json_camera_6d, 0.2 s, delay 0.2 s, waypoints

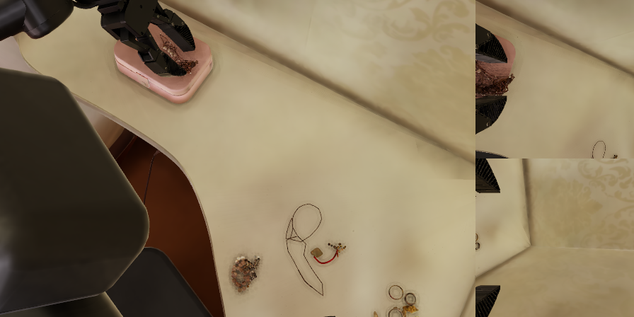R 166 230 725, 66 -55 52, 73 63 -27, 105. L -95 -169 997, 54 44 72, -27 90 -36, 42. Camera 954, 0 -37 -93
{"right": {"position": [0.166, 0.230, 0.725], "rotation": [0.177, -0.553, -0.814, 0.730, 0.629, -0.268], "gripper": 0.105}, "left": {"position": [-0.095, -0.169, 0.997], "rotation": [0.800, -0.001, -0.600, -0.266, 0.896, -0.356], "gripper": 0.042}}

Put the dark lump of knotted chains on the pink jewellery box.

{"right": {"position": [0.166, 0.230, 0.725], "rotation": [0.177, -0.553, -0.814, 0.730, 0.629, -0.268], "gripper": 0.105}, "left": {"position": [-0.103, -0.175, 1.015], "rotation": [0.806, -0.012, -0.592, -0.254, 0.897, -0.363], "gripper": 0.022}}
